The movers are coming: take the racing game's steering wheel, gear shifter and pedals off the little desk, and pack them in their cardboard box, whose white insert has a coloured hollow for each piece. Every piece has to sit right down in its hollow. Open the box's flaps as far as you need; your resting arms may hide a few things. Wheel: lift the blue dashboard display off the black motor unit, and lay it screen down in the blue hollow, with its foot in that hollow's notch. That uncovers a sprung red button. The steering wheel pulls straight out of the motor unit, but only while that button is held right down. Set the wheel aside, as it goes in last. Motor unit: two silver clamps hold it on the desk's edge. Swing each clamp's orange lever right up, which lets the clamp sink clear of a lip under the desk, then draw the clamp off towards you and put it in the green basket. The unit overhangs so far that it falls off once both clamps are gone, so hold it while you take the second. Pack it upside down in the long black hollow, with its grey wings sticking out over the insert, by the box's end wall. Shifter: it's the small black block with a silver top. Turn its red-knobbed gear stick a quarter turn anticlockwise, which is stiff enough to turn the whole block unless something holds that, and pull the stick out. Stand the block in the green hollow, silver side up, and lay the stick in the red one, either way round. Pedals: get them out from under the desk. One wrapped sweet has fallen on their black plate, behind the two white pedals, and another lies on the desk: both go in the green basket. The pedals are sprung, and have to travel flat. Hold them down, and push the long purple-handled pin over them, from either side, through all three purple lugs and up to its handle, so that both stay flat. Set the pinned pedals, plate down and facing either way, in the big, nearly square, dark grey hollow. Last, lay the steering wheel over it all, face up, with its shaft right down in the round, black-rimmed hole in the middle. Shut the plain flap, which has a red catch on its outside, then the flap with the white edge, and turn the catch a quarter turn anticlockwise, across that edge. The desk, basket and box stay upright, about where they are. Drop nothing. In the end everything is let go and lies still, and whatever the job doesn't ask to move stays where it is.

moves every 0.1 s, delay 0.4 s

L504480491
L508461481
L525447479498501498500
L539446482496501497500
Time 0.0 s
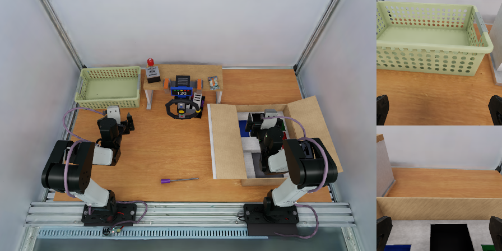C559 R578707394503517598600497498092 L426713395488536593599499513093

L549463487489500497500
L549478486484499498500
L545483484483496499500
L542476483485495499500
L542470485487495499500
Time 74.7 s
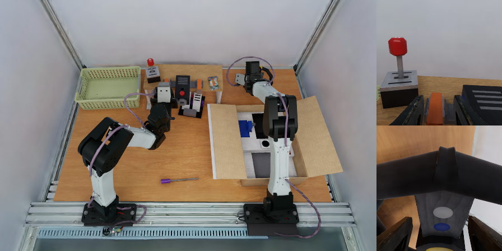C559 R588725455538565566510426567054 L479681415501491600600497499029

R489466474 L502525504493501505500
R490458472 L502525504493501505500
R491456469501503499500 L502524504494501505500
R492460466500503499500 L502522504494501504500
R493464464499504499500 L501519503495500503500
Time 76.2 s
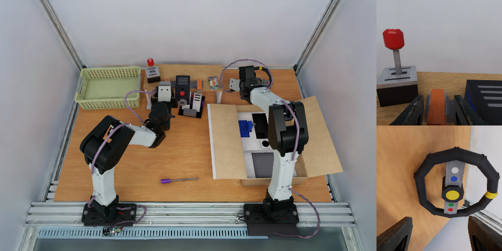C559 R575709433534565569513425564054 L479684416502494600600499498029

R494466472515506507500 L501515502496500503500
R494465472516507508500 L500514502496500503500
R492469463516507510500 L500511502497500502500
R488466460517507512500 L500506501
R488463461519507514500 L500504501
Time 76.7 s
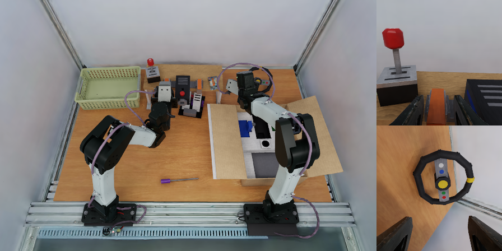C559 R570699425530556577522417552054 L479685416502495600600499498029

R491468466517507513500 L500505501
R490473466517507515476 L499505501
R488475466517508516476 L499505501
R492482470514507514484 L500504501
R490480471515507516500 L499504501
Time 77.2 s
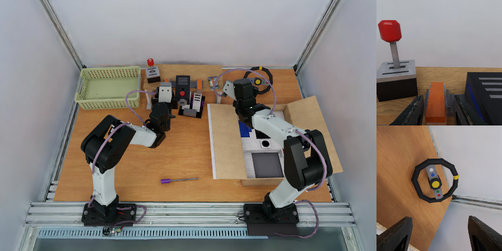C559 R562689412525546585534414537054 L479687416502497600600500498029

R489480471516507518500 L499505501
R485483469517507521500 L499504501
R481484469518506523500 L500504501
R481487474518507525500 L500505501
R482490477518507526500 L499504501
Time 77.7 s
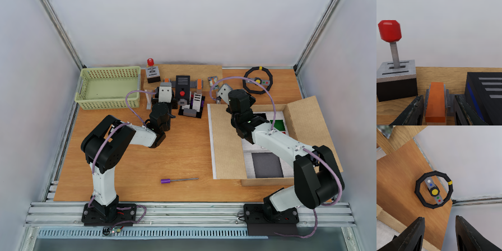C559 R553683402520536591550416522030 L479687416502497600600500498029

R482494481517506528500 L499504501
R481497484516506528500 L499505501
R480502488515505529500 L500504501
R478507491514505528500 L500504501
R478511493513504528500 L499504501
